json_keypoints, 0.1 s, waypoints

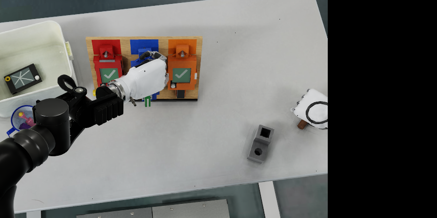R 445 -414 10, -10 9 -99, 66 75 0, 17, tips -63 124 174, -72 164 191, -67 123 143, -86 121 132, -107 126 124. L 551 11 153, 55 7 -83, 4 -100 -6, 70, tips 29 97 190, 30 197 197, 40 128 150, 61 130 141, 81 136 135. Camera 92 -1 1117, 35 -3 -94, -8 -100 0
{"right": {"points": [456.9, -424.4, 128.7, 432.5, -427.5, 9.9, 456.7, -399.9, 9.8], "thumb": [-63.0, 124.4, 174.1], "index": [-72.1, 164.3, 191.3], "middle": [-66.6, 123.1, 143.3], "ring": [-86.4, 121.3, 132.4], "little": [-107.1, 125.8, 123.9]}, "left": {"points": [485.0, 2.3, 253.1, 552.8, -34.1, 150.6, 549.0, 55.6, 155.7], "thumb": [28.8, 97.0, 190.1], "index": [30.1, 197.4, 197.0], "middle": [39.8, 128.2, 149.8], "ring": [60.6, 130.3, 141.1], "little": [81.5, 135.6, 134.7]}}

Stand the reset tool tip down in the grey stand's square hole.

{"right": {"points": [456.8, -424.9, 128.8, 438.1, -421.8, 9.9, 451.2, -406.7, 9.9]}, "left": {"points": [493.0, 2.0, 249.2, 560.4, -25.0, 147.2, 557.2, 46.3, 151.2], "thumb": [28.7, 96.5, 190.0], "index": [30.2, 197.2, 197.1], "ring": [60.6, 130.3, 141.0]}}
